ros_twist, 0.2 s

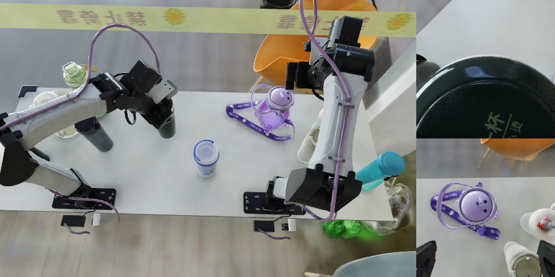R 285 -358 324, 49 0 -87, -2 -100 -1, 90. L 255 62 187, 31 -31 -90, -70 -71 0, 78. Camera -177 -99 926, 42 1 -91, 3 -100 0

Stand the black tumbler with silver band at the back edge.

right_twist: {linear: {x: 0.000, y: 0.000, z: 0.000}, angular: {x: 0.00, y: 0.00, z: 0.00}}
right_gripper: {position: 0.090}
left_twist: {linear: {x: 0.085, y: -0.121, z: 0.012}, angular: {x: -0.01, y: -0.01, z: -0.05}}
left_gripper: {position: 0.036}
